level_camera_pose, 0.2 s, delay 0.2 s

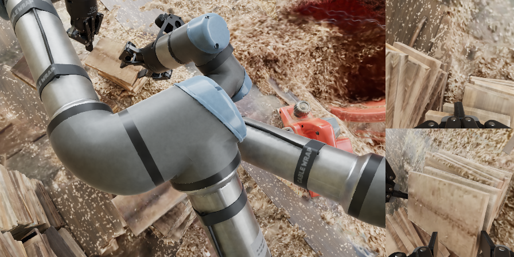R -166 683 442, -65 73 20, 71 68 -15, 53. L -294 687 517, -14 96 -26, 42 29 86, 0. Camera 811, 0 93 37, 100 0 0
R459671360435573520571568485053 L427672379486596474542529586000

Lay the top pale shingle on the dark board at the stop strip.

R458665361434572521571569485052 L428667379487596474543529585000
